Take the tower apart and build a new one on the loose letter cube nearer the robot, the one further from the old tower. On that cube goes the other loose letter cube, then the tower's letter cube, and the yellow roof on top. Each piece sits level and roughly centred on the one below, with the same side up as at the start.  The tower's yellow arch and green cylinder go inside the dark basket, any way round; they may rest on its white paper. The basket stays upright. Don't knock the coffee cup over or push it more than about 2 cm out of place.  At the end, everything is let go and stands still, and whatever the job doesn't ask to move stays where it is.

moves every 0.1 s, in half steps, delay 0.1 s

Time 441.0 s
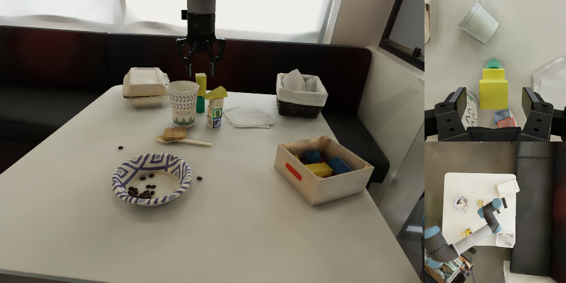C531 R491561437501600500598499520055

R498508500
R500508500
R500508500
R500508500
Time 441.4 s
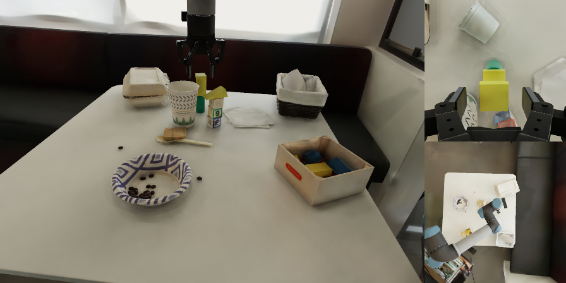C531 R491562437501600500598499520055

R500506500
hold
hold
hold
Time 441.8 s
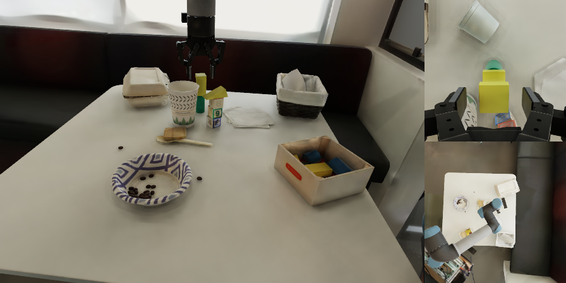C531 R491563437501600500598499520055

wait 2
R500500500498500500460
R500498500498500500460
R500498500500500500460
hold
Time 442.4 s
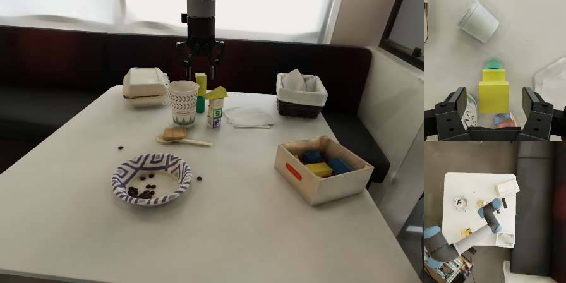C531 R491563437501600500598499521049

R500496502500500500460
R500496502500500500473
R500496500500500500473
R500496500500500500473
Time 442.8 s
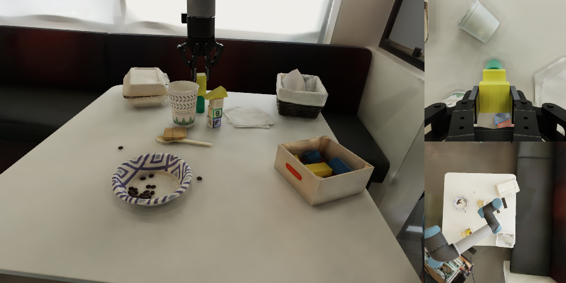C531 R491563437501600499598499521027

R506478501
R512458503
R539436505500490500490
R565418509500478500490
R591408512502470502490
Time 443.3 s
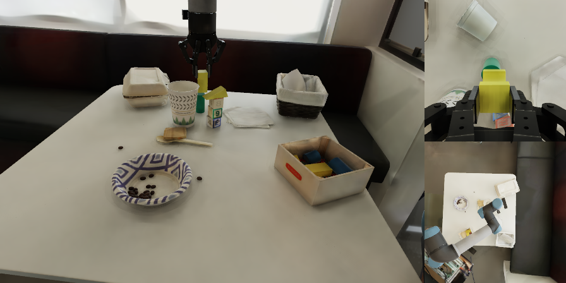C531 R493560437501600499598499522027

R610402515502464502490
R609412513502466502490
R601422510500468500490
R573444506500478500490
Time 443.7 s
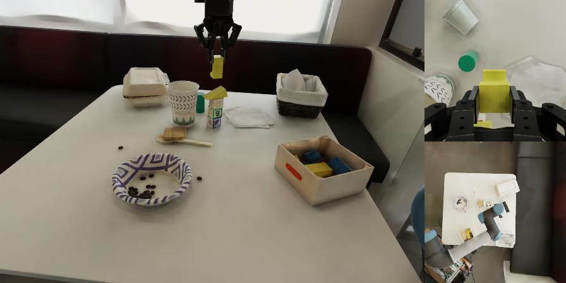C531 R504549439501600500594500535027

R548462502500486500490
R528478500500492500490
R516488499
R510492499
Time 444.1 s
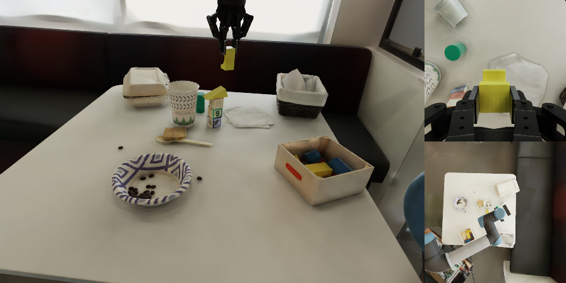C531 R511544440501600499591500542027

R506496498
R504496498
hold
hold
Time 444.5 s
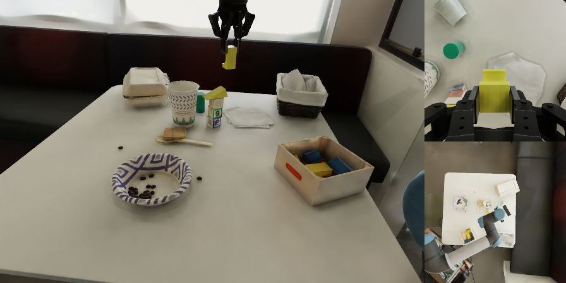C531 R512543440501600500590500543027

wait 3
R502502502
R515504507500494500490
R535506513500488500490
R558508521500478500490
R583510527500470500490
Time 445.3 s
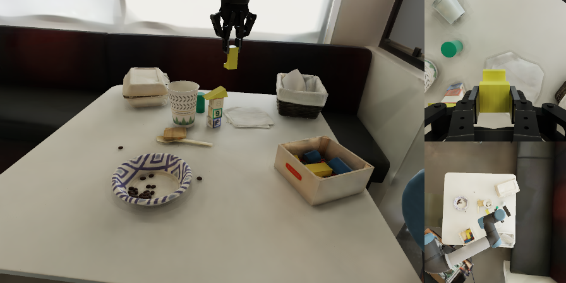C531 R514543440501600499590500544027

R605512531500462500490
R625514534500454500490
R641514534502450500490
R653516531502444502490
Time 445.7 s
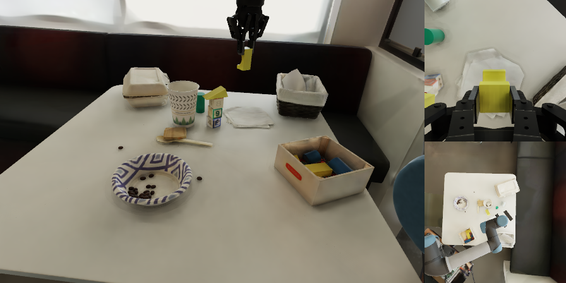C531 R525545443501600499582500557027

R663518527502442502490
R666518522500440502490
R668518516500440500490
R663518510500440500490
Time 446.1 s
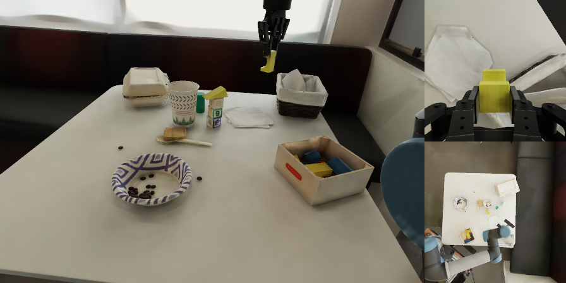C531 R545547447500600500566500575027

R657518505502442500490
R644518500502446500490
R630516497502452500490
R612514495500458500490
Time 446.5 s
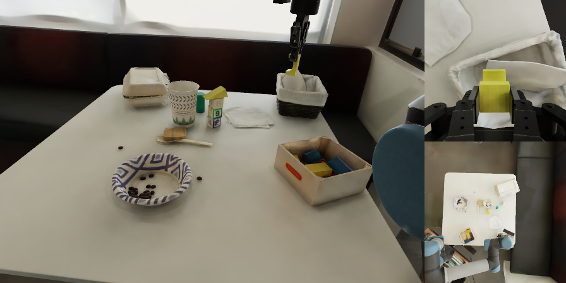C531 R564549448500600500546500589027

R592510494500466500490
R568508496500474500490
R544504498500484500490
R524502500500490500490
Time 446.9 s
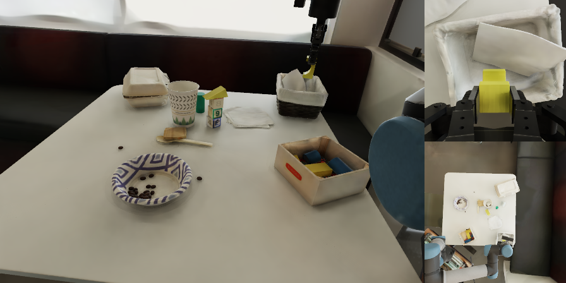C531 R575551447500600500533500595027

R512500501
R506500500
hold
hold
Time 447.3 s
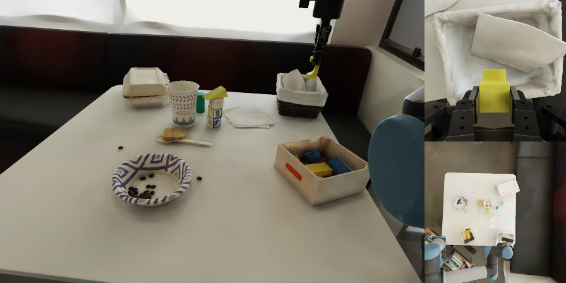C531 R577551447500600500530500595027

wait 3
R502508500
R502516500
R504522500
R506528498
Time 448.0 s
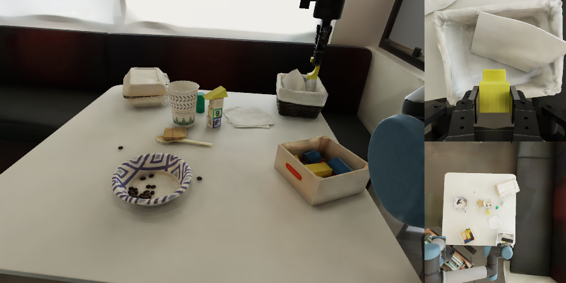C531 R578551447500600500529500596027

R508534497
R508538497500500500490
R508540495
R508538495
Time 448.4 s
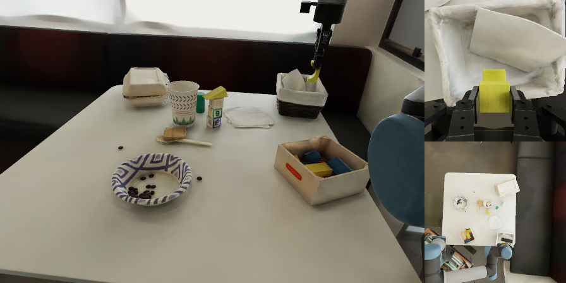C531 R579554446500600501529499596027

R506538498
R504538498
R502540498
R500540498
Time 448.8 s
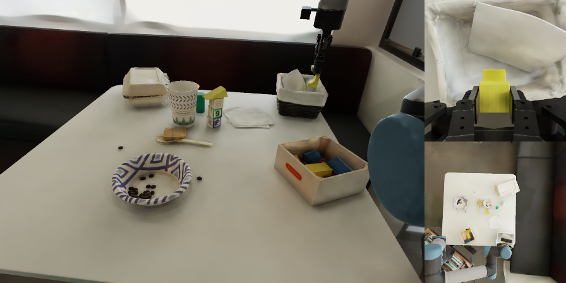C531 R579558446500600501529499596027

R500542498
R500542498
R500542500
R500542500
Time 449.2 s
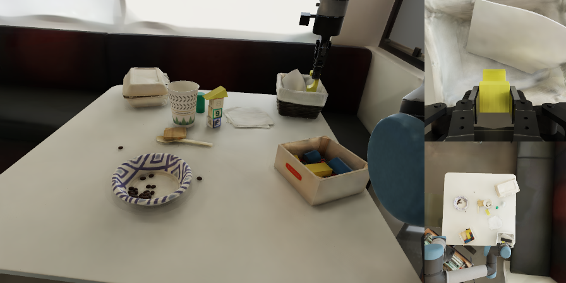C531 R580562446500600501529499596027

R500536500
R500536498
R500534498
R500534498
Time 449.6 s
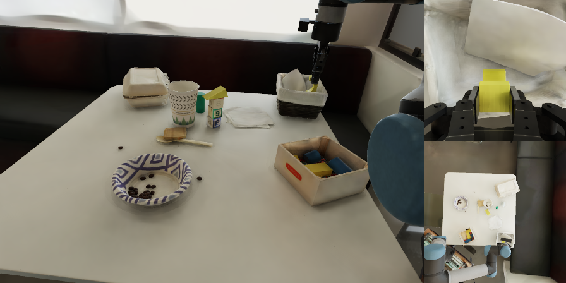C531 R580565446500600501529499596027

R500534498
R500534500
R500532500
R500530500
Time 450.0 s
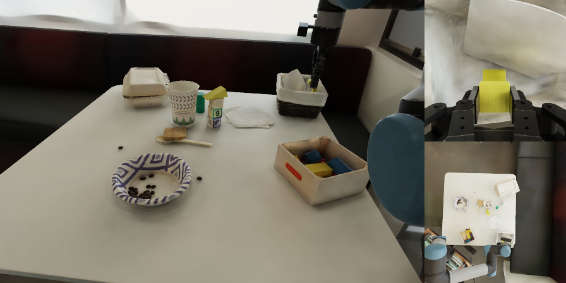C531 R580568446500600501529499596027

R500528498
R500526498
R500524498
R500522498
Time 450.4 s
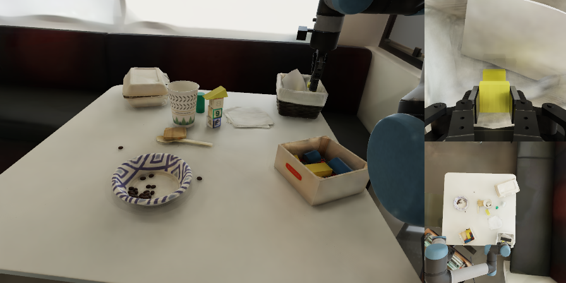C531 R580571446500600501529499596027

R500520498
R500520498
R500518498
R500518498
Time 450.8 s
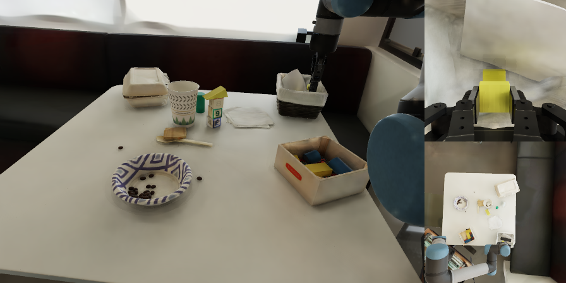C531 R580572446500600501529499596027

R500518498
R500516498
R500516498
R500516500
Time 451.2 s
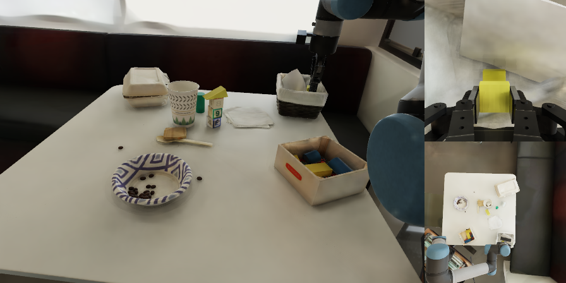C531 R580573446500600501529499596027

R500516500
R498518500
R498518498
R498518498
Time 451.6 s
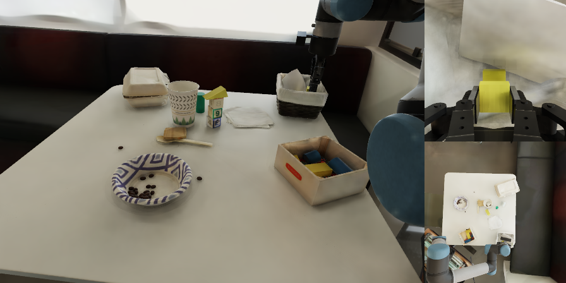C531 R580574446500600501529499596027

R498514498
R498512498
R498510498
R498510498
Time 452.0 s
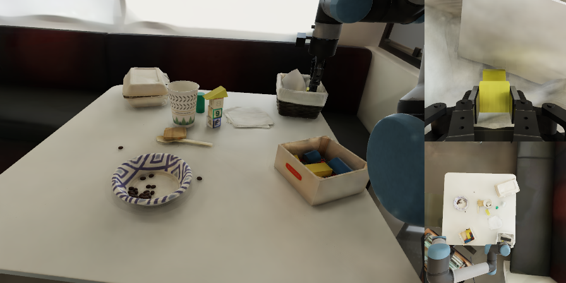C531 R580575446500600501529499596027

R500508498
R500506498
R500504498
hold
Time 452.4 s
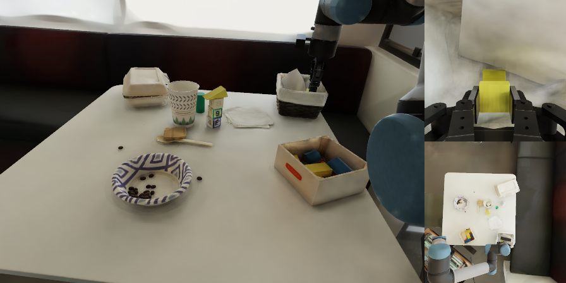C531 R580576446500600501529499596027

hold
hold
hold
R500498500502500502514
R500498500502500502514
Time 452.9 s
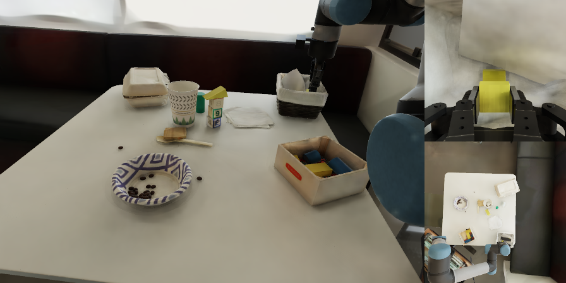C531 R580576446500600500529499596027

R500498500502500500514
R500498500500500500514
R498478500500500500512
R498458500
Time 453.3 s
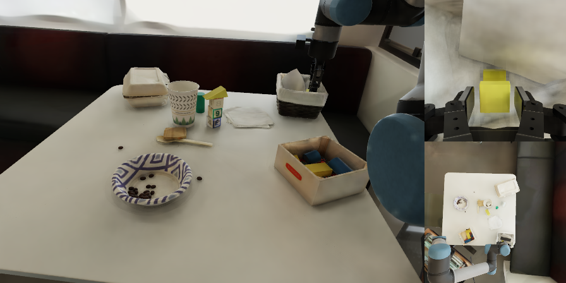C531 R580577446500600501529499596041

R480430500500506500500
R462406499502510500500
R436398497502518500500
R415396495502524500500
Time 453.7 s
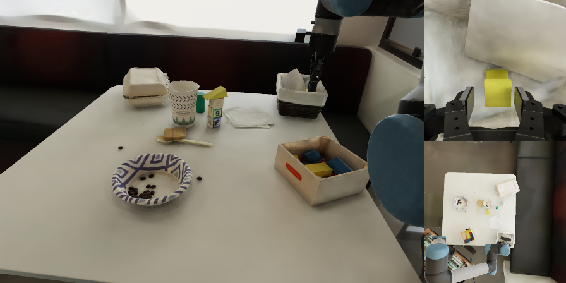C531 R578571445500600500531500595041

R411408495502526500500
R415418495502524500500
R438440497502518500500
R460458499502512500500
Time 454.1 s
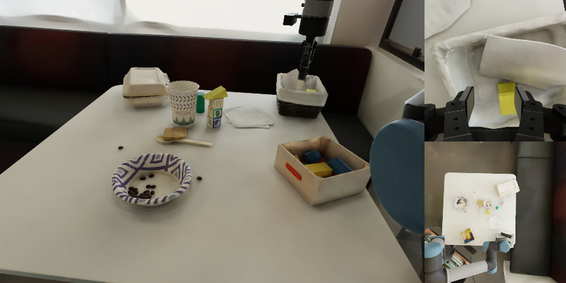C531 R568561444500600500541500591041

R476472502502506500500
R488480503
R494486502
R496488504
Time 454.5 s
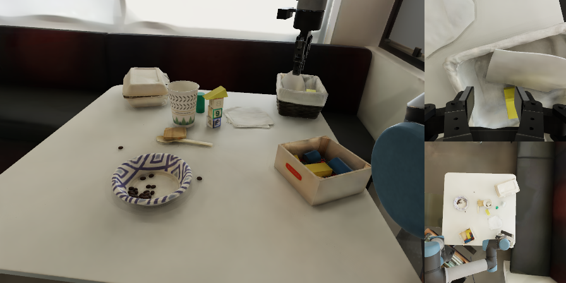C531 R564558444500600500544500590041

R498490502
R498492502
R500494502
hold
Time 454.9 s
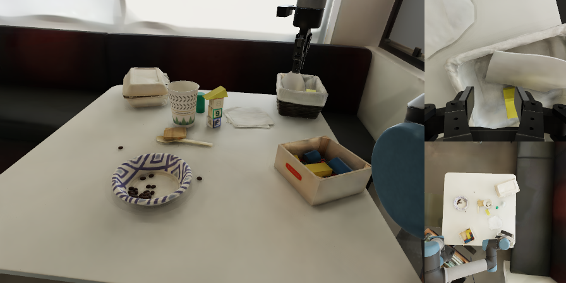C531 R564556444500600501544499590041

hold
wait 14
R496504500500502500500
R482504501500506500500
R462506505500512500500
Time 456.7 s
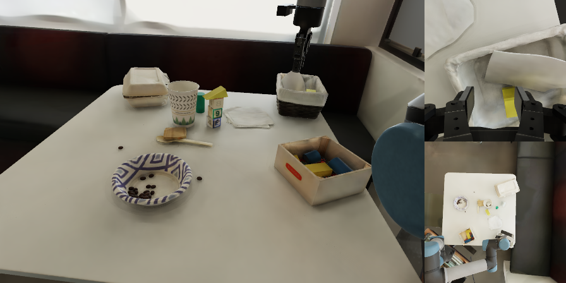C531 R564556445500600501544499590041

R439508509500518500500
R413510513500526500500
R387512513500534500500
R364514511500540502500
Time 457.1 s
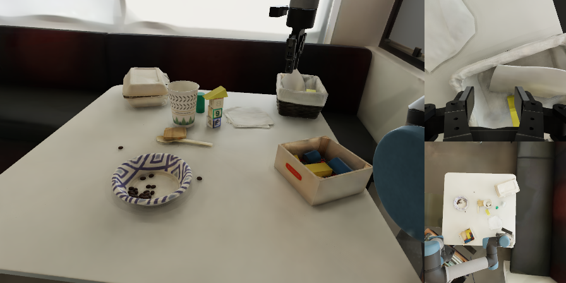C531 R558557445500600501551499586041

R346518509498544502500
R330520504498548502500
R317522497498552500500
R310524490500552500500
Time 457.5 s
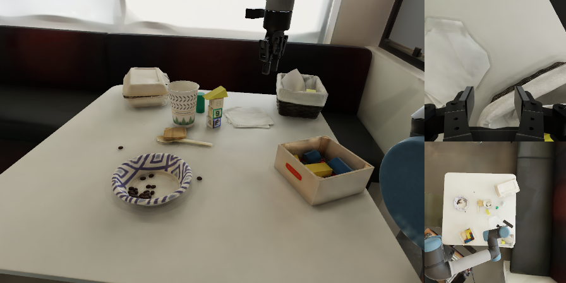C531 R541559447500600500565500576041

R306526482500554500500
R309528474500552500500
R315528467500550500500
R326526462500546500500
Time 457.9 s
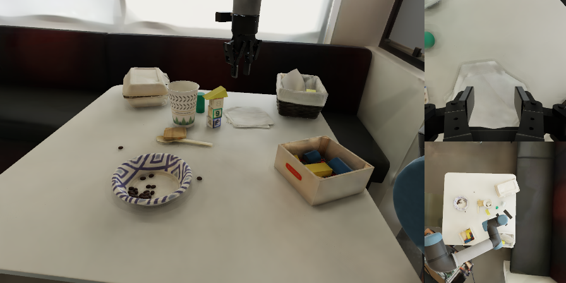C531 R519562445500600500581500559041

R342524461500542500500
R362522463500536500500
R387518467500530500500
R418514475500522500500
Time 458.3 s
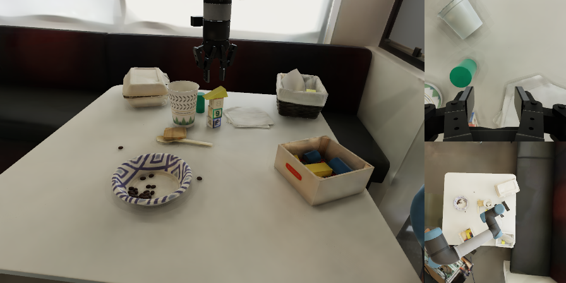C531 R500566441500600500590500543041

R446508482500514500500
R467504489500508500500
R481502494
R488500497
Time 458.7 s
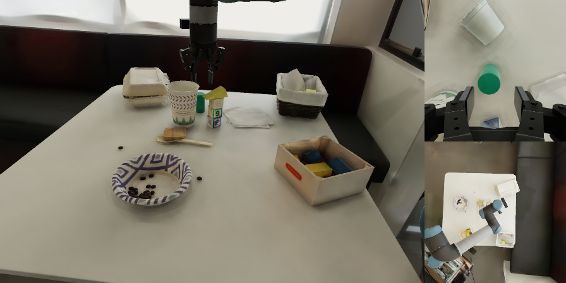C531 R492567438500600500593500537041

R492500497
R494498499
R494498499
hold
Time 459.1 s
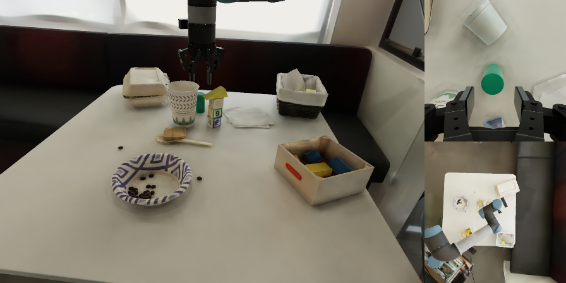C531 R491567438500600500593500536041

hold
hold
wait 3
R502510500500500500509
R502518500500500500509
